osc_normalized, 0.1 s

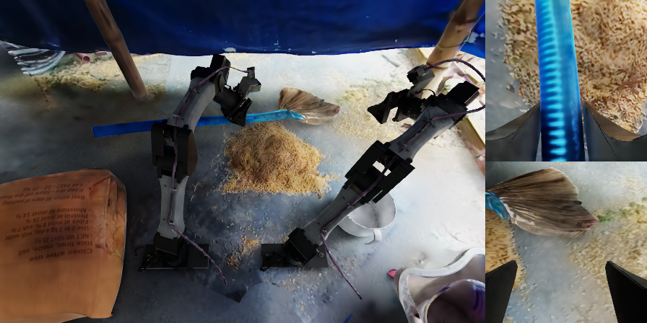R 413 -475 278, 86 42 -28, 43 -90 -1, 87. L 442 -21 172, 16 -64 -75, -91 -38 14, 39. Camera -174 -16 867, 53 -1 -85, -1 -100 1

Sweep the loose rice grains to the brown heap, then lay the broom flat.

[0.000, 0.000, 0.000, 0.000, 0.000, 0.000, -1.00, -0.006, 0.009, 0.006, 0.000, 0.000, 0.000, 1.00]
